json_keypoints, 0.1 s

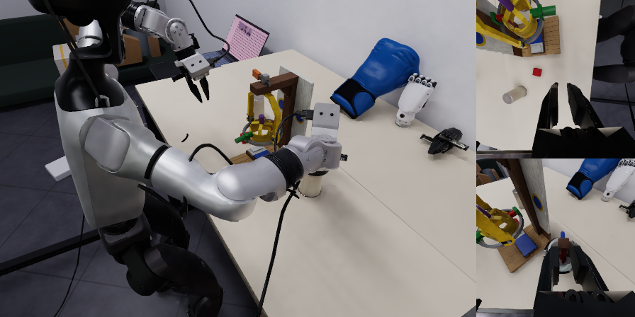R 412 -152 157, 57 65 -50, 76 -65 1, 16. L 249 125 186, 20 -31 -93, -98 0 -21, 14. Camera -11 -546 585, 36 67 -65, 88 -48 -1
{"right": {"points": [343.9, -230.1, 216.6, 398.6, -140.1, 156.4, 425.8, -163.5, 156.8]}, "left": {"points": [225.6, 163.0, 297.4, 232.3, 125.2, 182.4, 265.9, 125.2, 189.5]}}

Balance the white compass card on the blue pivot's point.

{"right": {"points": [342.6, -230.4, 210.2, 403.6, -145.6, 150.3, 418.7, -158.7, 150.4]}, "left": {"points": [225.7, 163.0, 297.5, 232.5, 125.1, 182.6, 265.8, 125.1, 189.6]}}
